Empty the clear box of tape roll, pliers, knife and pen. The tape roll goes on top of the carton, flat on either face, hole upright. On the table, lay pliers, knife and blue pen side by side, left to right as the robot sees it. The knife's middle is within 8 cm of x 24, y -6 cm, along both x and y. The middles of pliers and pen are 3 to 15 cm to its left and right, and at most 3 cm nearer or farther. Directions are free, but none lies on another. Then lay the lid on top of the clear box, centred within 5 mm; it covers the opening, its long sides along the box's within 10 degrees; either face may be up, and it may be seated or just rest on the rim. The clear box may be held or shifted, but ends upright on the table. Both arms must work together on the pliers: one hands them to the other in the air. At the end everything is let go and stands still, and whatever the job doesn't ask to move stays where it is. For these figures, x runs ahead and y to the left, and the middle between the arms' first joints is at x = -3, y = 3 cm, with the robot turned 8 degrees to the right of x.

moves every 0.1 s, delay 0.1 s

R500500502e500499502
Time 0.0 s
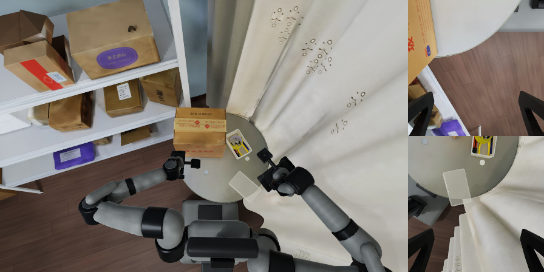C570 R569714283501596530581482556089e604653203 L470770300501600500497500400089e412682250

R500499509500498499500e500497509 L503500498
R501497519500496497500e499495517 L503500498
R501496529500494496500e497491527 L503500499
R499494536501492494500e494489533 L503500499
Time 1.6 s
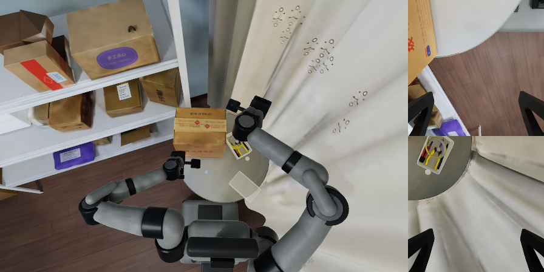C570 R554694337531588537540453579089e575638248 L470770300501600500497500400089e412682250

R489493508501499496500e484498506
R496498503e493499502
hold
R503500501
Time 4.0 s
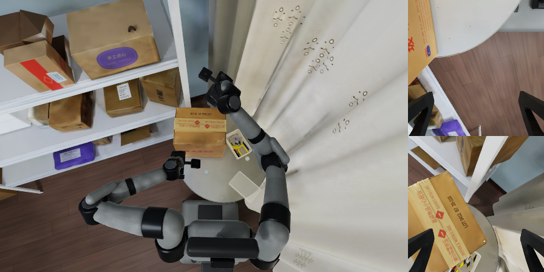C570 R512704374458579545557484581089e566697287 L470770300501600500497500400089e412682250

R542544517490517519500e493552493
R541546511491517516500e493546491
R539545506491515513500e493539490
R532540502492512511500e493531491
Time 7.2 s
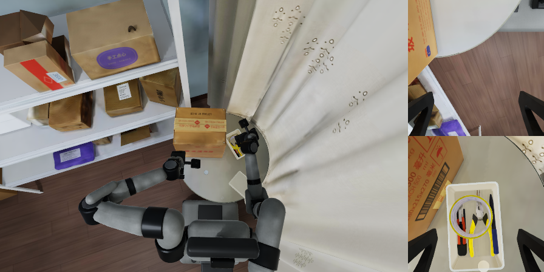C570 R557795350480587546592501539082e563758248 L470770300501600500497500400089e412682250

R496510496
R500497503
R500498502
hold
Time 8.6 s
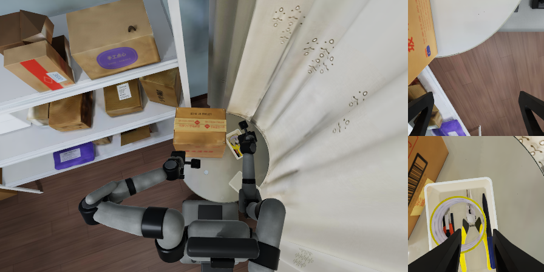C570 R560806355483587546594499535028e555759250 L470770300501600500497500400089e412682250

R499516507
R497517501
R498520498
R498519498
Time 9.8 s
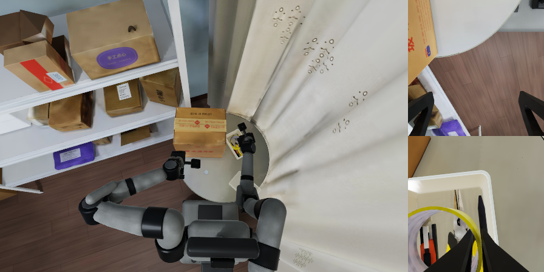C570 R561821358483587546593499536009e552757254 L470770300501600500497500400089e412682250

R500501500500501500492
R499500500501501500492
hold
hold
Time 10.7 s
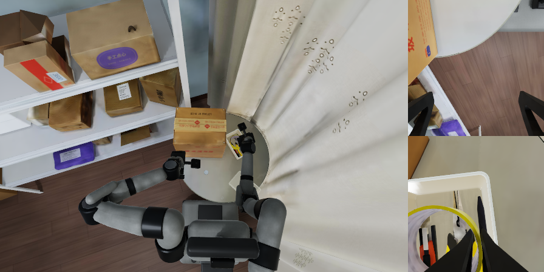C570 R561822359484587547594499535008e551757254 L470770300501600500497500400089e412682250

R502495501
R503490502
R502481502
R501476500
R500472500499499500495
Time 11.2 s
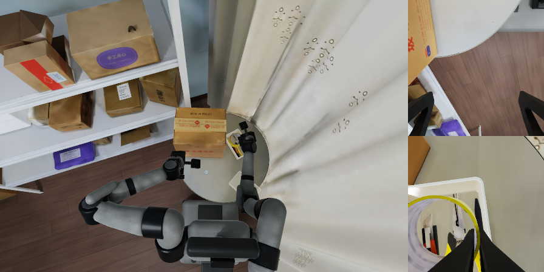C570 R562816359483586548594499534003e552757254 L470770300501600500497500400089e412682250

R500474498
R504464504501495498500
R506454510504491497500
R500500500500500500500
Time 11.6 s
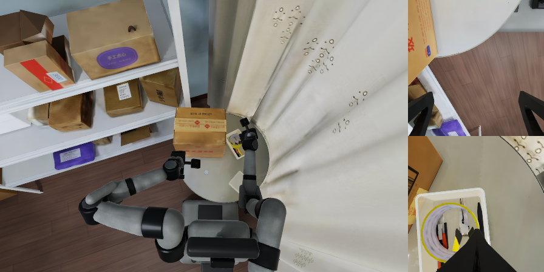C570 R562804360481586548593499538000e555757254 L470770300501600500497500400089e412682250

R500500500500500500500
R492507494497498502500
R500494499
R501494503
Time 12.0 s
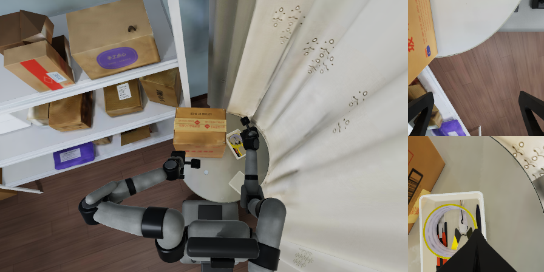C570 R562802360480586548592499539000e557756254 L470770300501600500497500400089e412682250

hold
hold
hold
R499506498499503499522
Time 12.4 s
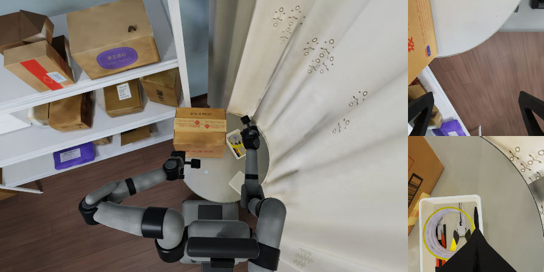C570 R563801361481585549592499539000e557756254 L470770300501600500497500400089e412682250

R498512496498507499522
R496517495498509500517
R495520494497510500500
R499514495498507500500
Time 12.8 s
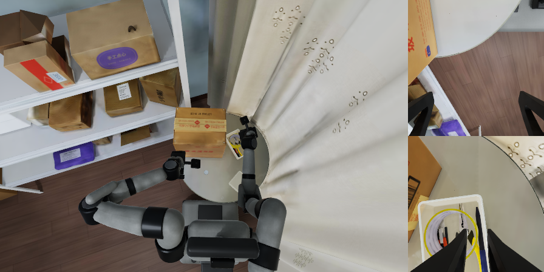C570 R561804361485586549595498532021e554756254 L470770300501600500497500400089e412682250

R500506497
R502502499
R502502499
R501502499
R501502499
R501501499
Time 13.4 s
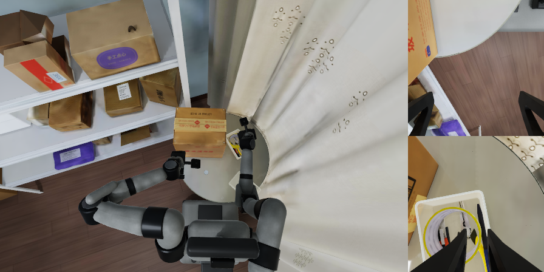C570 R561806360487586549596499528021e551756255 L470770300501600500497500400089e412682250

R502501499
hold
hold
hold
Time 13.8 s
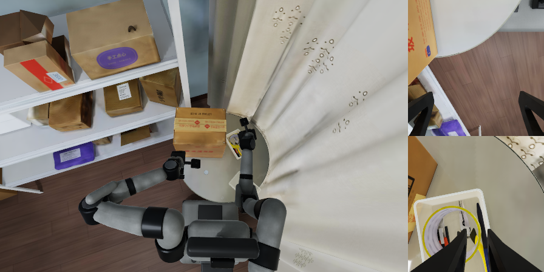C570 R561806360487587548596499528021e551756254 L470770300501600500497500400089e412682250

hold
R499509499
R498518499
R496523498
R495521498
R496513500
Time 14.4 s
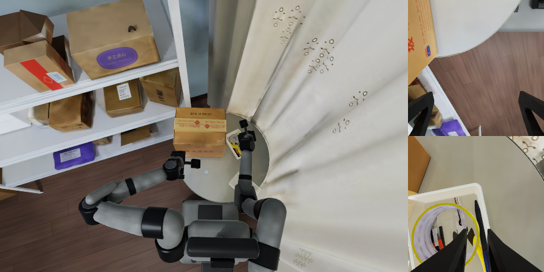C570 R562813359488587548596498527021e549757254 L470770300501600500497500400089e412682250

R497509501
R497505501
R498502501
R498499502
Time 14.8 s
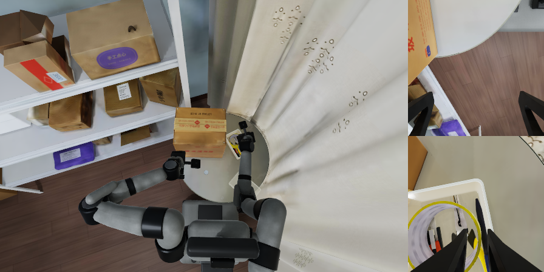C570 R561816359488587548596498527021e548757254 L470770300501600500497500400089e412682250

R497500501
R497500501
R497500501
hold
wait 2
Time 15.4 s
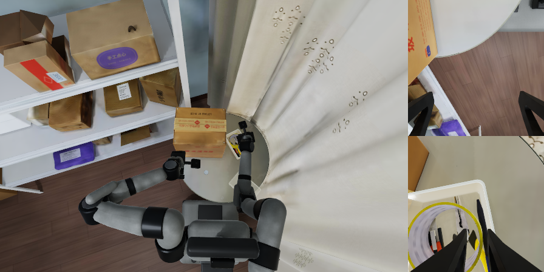C570 R561816359488587548596499527021e548757254 L470770300501600500497500400089e412682250

R499504501
R498508502500499501500
R499511501
R501510502
R500508502
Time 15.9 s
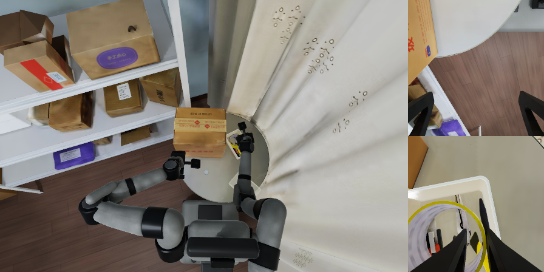C570 R560820359486587548596500528021e548756255 L470770300501600500497500400089e412682250

R499508501
R501503502500500500479
R503500502500500500479
R503500500500500500490
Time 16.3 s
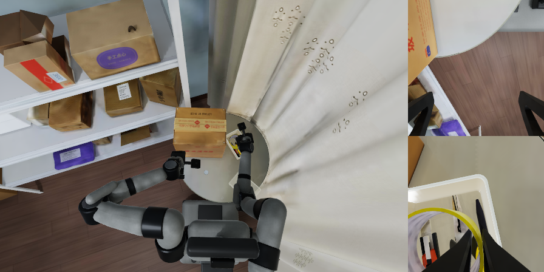C570 R560823359486587548596500528011e548756256 L470770300501600500497500400089e412682250

R501500500500500500490
R501499500500500500490
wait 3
R502495501
R503490502
R503479503
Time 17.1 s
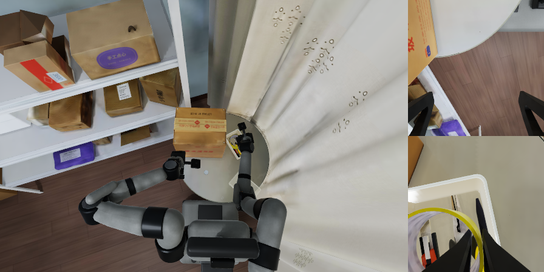C570 R561822359486587548596500528011e548756256 L470770300501600500497500400089e412682250

R502472503
R499468503
R499471500
R502462501500498499490
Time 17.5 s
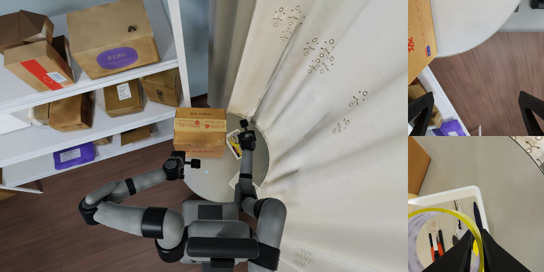C570 R562812360486587548596501527011e550756256 L470770300501600500497500400089e412682250

R503452503499495498490
R500439508504493499490
R497433510510492500490
R493435507512491501490
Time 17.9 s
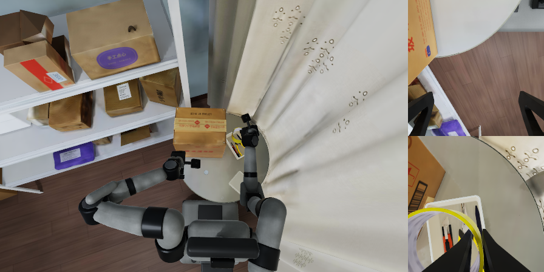C570 R561793361482585549594500534011e557755256 L470770300501600500497500400089e412682250

R490439505512491502490
R489438506513491503490
R486436507514491503490
R479439507512490502490
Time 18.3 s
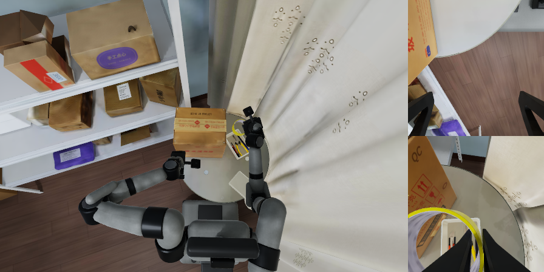C570 R558768364474575561590496544011e564754256 L470770300501600500497500400089e412682250

R474441507509489501490
R458452508503487500490
R449462509498487498490e499472532
R441483509492488495490e493465537
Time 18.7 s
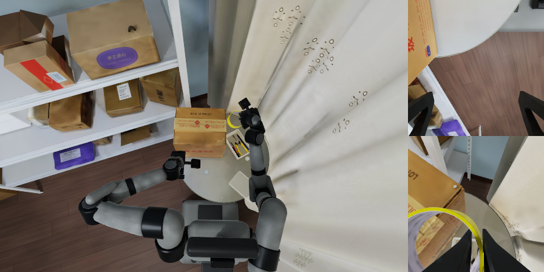C570 R546748367464570562582492557011e567747263 L470770300501600500497500400089e412682250

R440496509488490493490
R438505508486490492490
R439508507486490493490
R458515504491494496490
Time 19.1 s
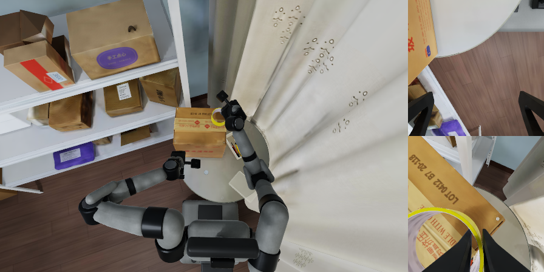C570 R524749372463583543573497568011e562734276 L470770300501600500497500400089e412682250

R476522501496496499490
R493522500
R498522498
R500509500
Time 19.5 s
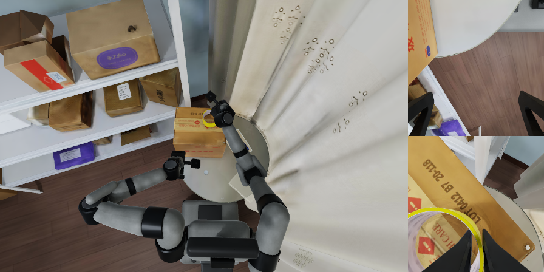C570 R515756372463586535569500572010e555730279 L470770300501600500497500400089e412682250

hold
hold
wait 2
R500499501501500500518
R500499500500500500518
